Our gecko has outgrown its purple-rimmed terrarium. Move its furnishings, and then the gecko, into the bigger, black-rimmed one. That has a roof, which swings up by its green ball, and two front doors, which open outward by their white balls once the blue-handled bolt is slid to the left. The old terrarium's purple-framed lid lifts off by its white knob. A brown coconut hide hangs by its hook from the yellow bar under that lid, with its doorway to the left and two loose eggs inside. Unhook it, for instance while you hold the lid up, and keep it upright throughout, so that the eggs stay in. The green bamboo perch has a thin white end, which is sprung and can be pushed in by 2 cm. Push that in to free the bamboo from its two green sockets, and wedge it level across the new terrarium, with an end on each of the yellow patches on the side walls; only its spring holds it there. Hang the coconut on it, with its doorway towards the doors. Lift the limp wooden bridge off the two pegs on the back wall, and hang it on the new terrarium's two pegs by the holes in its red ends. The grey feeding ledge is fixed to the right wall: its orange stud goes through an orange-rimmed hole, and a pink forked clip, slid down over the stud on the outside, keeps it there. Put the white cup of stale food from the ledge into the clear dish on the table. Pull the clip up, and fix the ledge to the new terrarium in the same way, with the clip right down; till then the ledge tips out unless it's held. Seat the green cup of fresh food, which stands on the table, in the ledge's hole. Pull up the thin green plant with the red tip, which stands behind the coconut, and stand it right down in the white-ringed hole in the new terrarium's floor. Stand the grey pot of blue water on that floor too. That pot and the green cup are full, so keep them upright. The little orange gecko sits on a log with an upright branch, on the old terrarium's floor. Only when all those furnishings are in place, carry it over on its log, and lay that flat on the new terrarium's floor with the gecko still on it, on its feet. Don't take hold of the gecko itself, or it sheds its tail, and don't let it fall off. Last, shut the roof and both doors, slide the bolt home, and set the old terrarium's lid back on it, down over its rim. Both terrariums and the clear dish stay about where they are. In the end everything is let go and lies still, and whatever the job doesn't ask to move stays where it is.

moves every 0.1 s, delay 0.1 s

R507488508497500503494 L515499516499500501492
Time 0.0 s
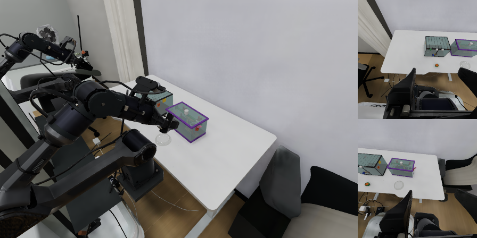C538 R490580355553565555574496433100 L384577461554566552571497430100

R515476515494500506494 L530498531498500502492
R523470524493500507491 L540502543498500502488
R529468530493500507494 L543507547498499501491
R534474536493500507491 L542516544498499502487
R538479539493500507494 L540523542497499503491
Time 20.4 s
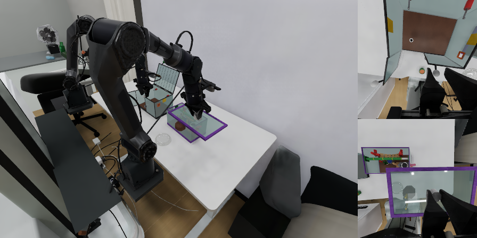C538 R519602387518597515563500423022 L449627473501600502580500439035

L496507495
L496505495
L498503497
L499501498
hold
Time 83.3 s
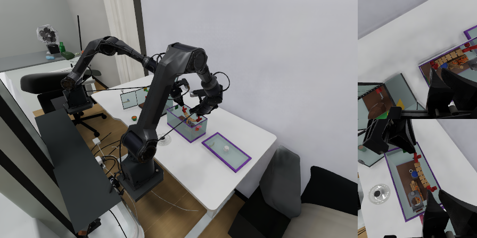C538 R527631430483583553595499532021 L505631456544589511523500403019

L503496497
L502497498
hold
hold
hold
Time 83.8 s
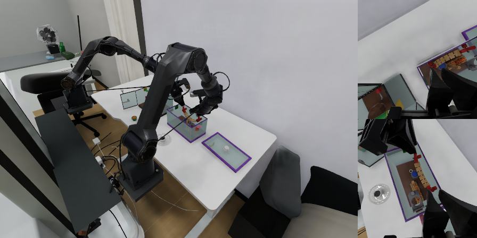C538 R527631430483583553595499532021 L506630455544589510522500403019

R499507503501499501500 L502508501
R499514507501498502500 L504516502
R499517506 L504519502
R499516504499499502500 L504518503
R499510502 L504511503
R499506502 L504505503
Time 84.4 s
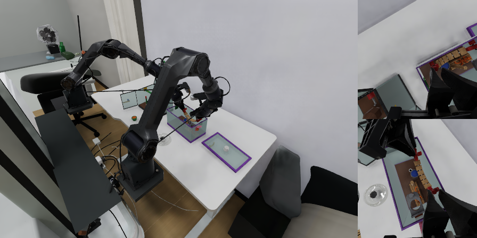C538 R528637431481583552594501533021 L506637454543590510522500402019

R498503501 L504501504
R498501501 L504499504
R498500501 L503499504
R498500501 L503499504
R499500501 L503499504
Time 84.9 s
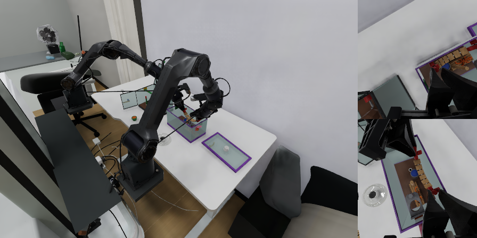C538 R528637431481583552594502533021 L507638454543590510522500402019

L502500504
L501500503
L500500502
hold
hold
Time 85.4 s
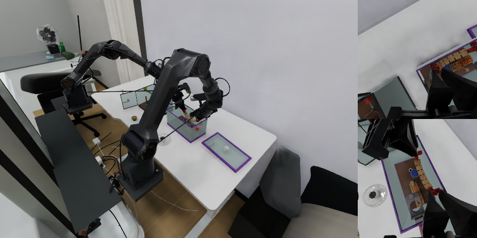C538 R527637431480583552594502533021 L507637455545589510522500402019

hold
hold
hold
R500500500500500500485 L500501500500500501486
R499500500500500500485 L500501500500500501486
R500500500500500500494 L499501500500500501495
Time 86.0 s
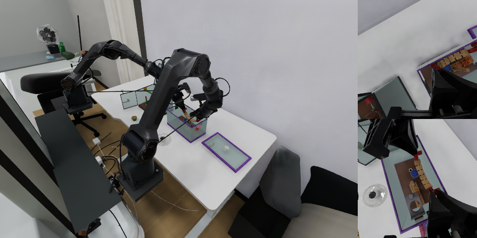C538 R528637431481583552594501533010 L507637455545589510522500403010

L499500500
hold
hold
R500498499 L499498500
R501496499 L498495501
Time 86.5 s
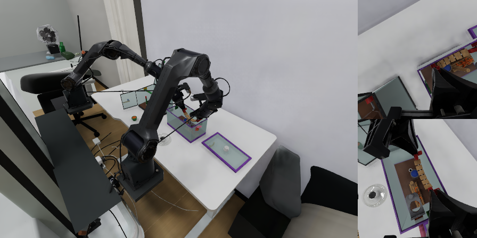C538 R528637431481583552594501533009 L507637455544589510523500403010

R501495498 L498495501
R502494498 L499494501
R502493498 L499494500
R501493498 L499494500
R501493499 L498495498
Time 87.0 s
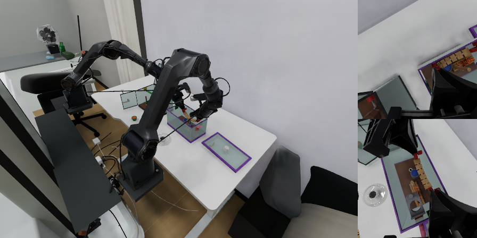C538 R528637431480584551594502533009 L507637456543590511523501403010

R501494499 L496496496
R498495497 L493497494
R497496496 L492498492
R495497493499501501491 L491499490
R493499492 L490500489
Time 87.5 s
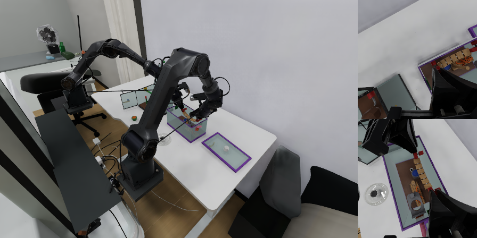C538 R526636430480584551594501535009 L505637455544589510524499403010

R492499492498502502491 L492499490
R492500492497502502491 L494499492
R494500493497502502491 L496499494
R496500494498502502491 L499497495
R497500495499502501491 L501496495
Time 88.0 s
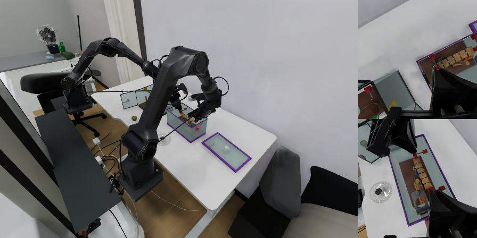C538 R525636429479584550594503535009 L502638454542590511524500403010

R498500495 L501495495501502498491
R498501496 L501495496
R498501497 L502495497
R498501497499502501491 L502496497
R499500498 L502497498
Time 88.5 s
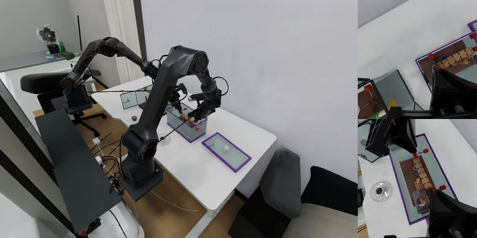C538 R524636428479584549594503535009 L502637453543590511524500403009

L502498499
hold
hold
hold
hold
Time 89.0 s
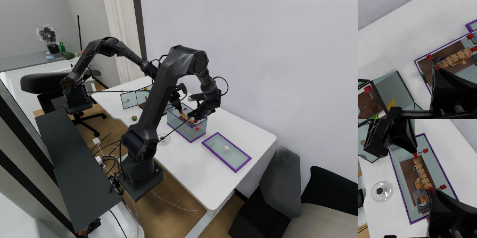C538 R524636428479584549594503534009 L502637452544589511523500403009

hold
R499482499 L499481500
R498463498 L498462499
R496449498 L496449499
R494445498 L494445498
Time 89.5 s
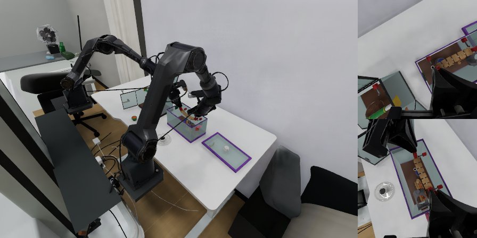C538 R524627427480585550594503533009 L502627453545589511522501402009

R485454510 L485455510
R476463524 L475464523
R467477538500498501491 L465482536499498502491
R463487545 L458497545499497503491
R462494547 L457505548499497502491
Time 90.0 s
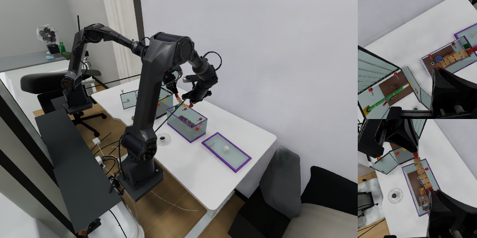C538 R514613437478584549594505533009 L493613461544589511522502402009

R464499548500497499491 L458505548499497501491
R465501549500497499491 L459503548499496500491
R465501549500497498491 L460501548499496499491
R464500549501497498491 L460501547499497499491
R464501549501497498491 L461501547499497499491
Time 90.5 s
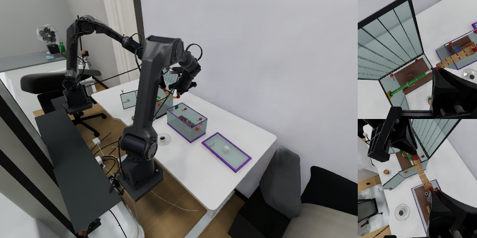C538 R497612456476584548593506536009 L475614480543590512524502403009

R463501549501497498491 L461500548499497499491
R463500549501497498491 L460500548499497499491
R463500548501497498491 L460502547499497499491
R463500548501497499491 L459504545498497500491
R472514539500497499491 L468517536498497500491
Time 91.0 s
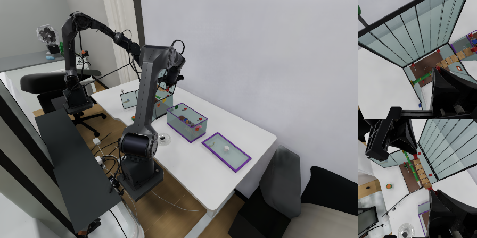C538 R481612477476584549593505537009 L459614500544589514526502403009

R480528530500497499491 L476530527498497500491
R490541517499498498491 L487542515497497500491
R498546509 L495549508498498500491
R502538506 L500540506
R503529507502498499491 L501531506
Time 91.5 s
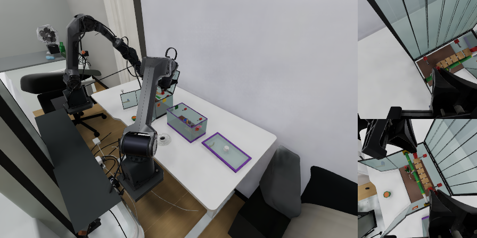C538 R476627483476586546592506538009 L454627506543589512527500404009

R502518506502498499491 L500521505
R501511505502498499491 L499515504
R500505504502498499491 L499509504
R500502504502497499491 L499506503
R500501503502497499491 L498505502
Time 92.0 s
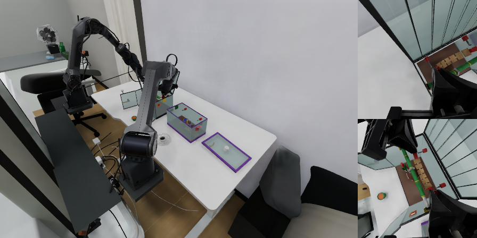C538 R477631484476585547592506538009 L455632507544589513526501404009

R500501503502497499491 L498505502498497500491
R500502503501497499491 L498505503498497500491
R500502502501497499491 L498505502498497500491
R500501502 L499504502
R501499502 L499502501
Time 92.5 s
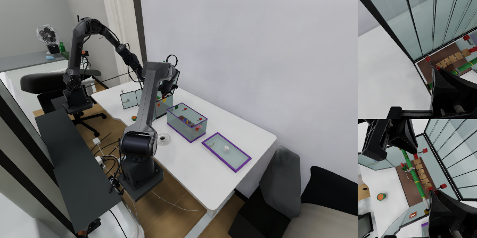C538 R476632484475585547592506538009 L454633507544589513527501404009

R501498501
R501498501
hold
hold
hold
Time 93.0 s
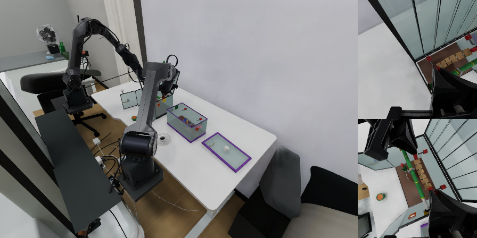C538 R476632485475584547592505539009 L454633508544589513528500404009

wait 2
R501502499 L501500500
R502504499 L501500502
R502505499
R501506498
R500505498
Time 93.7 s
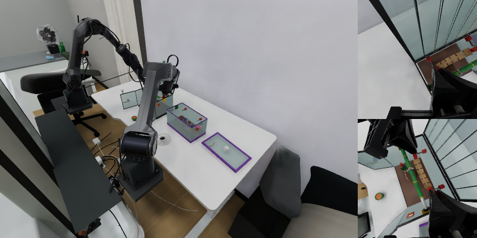C538 R478632485475585547592504540009 L455633508544589513529499404009

R499504498
R499504499
R499504499
R499504498
R499503499
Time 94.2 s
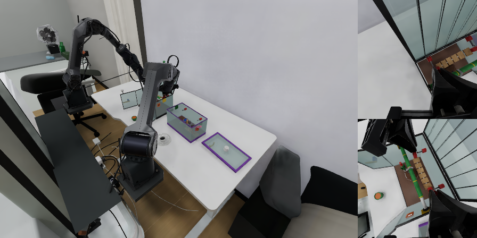C538 R478632485475585547591504540009 L454633508544589513529499404009

R500503499
R500503499
R500503499
R500502499
hold
hold
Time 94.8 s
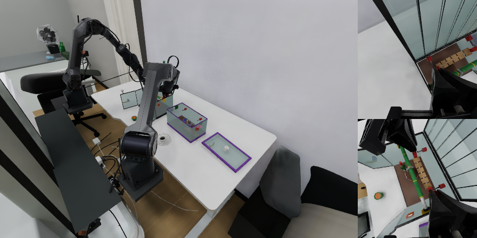C538 R478633484475585547592505540009 L454633508544589512529499404009

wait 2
R501500501 L501500501
R502500502 L502500502
R503499503 L503500503
R502498504 L504499504
R502497503 L503498503
R502497503 L502499502
R502496502 L502499501
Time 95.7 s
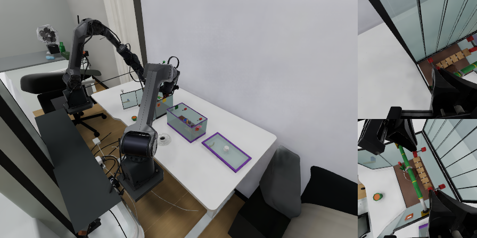C538 R478634485475585547592505539009 L455633509543589512528500404009

R502496502 L501499501
R502496502 L501499502
R502496502 L501499502
R502497502 L501499501
R502497502 L501499502
R502497502 L501499502
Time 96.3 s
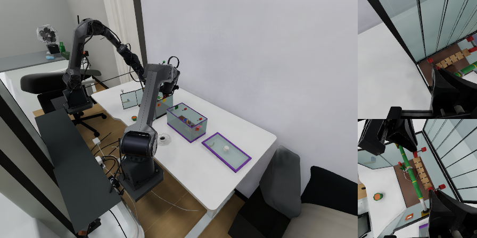C538 R478634485475585547592505540009 L455633509543589512528499404009

R501497501 L501499502
R501497501 L501498502
R501498501 L501499502
R501498500 L501499502
R501498500
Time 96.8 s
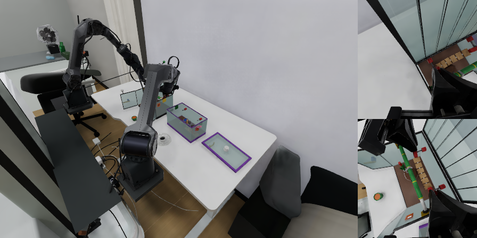C538 R478634485475585546592506540009 L455633509543589512528499404009

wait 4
R498499498 L498499499
R496499496 L496499497
R496500496 L495500496
R494502496 L495500495
R494504497 L495501495
R494505498 L495501495
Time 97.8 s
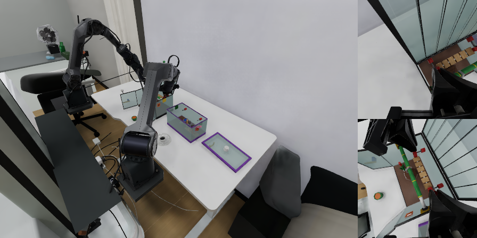C538 R479632484476585547592504539009 L455633509544589513527501404009

R495505498 L495501495
R495505498 L496501495
R495505498 L496501495
R496504499 L496502496
R497502499 L497502496
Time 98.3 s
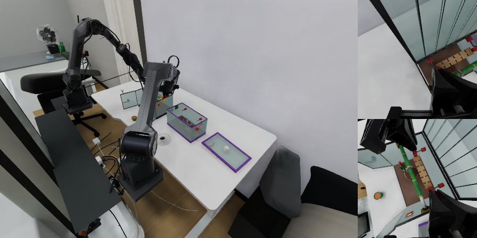C538 R478633484475585547592504540009 L454633508544589513528500404009

R498501500 L498501497
R498502500 L499501498
R499501500 L500501498
L500501498
hold
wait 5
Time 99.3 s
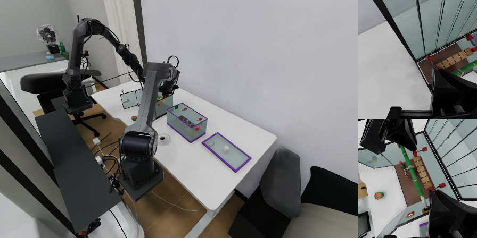C538 R478633484475585547592505540009 L454633508544589513528500404009

hold
hold
hold
hold
hold
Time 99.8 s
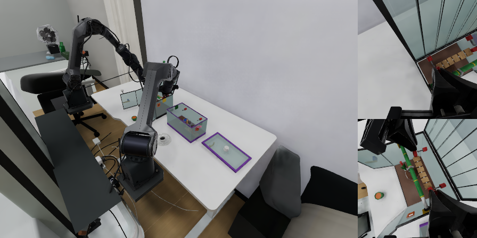C538 R477633484475585547592505540009 L454633508544589513528500404009

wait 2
R501500501 L500501501
R501500502 L500501501
R501499502 L500501502
R501498503 L501501502
R501497503 L501501502
R501496503 L501501502
R502496502 L501501502
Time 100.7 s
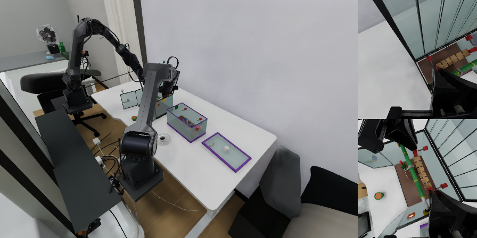C538 R477634484475585547592505540009 L454633508544589512529499404009

R502496502 L501501502
R502496501
R502498501
R502499500
R502499500
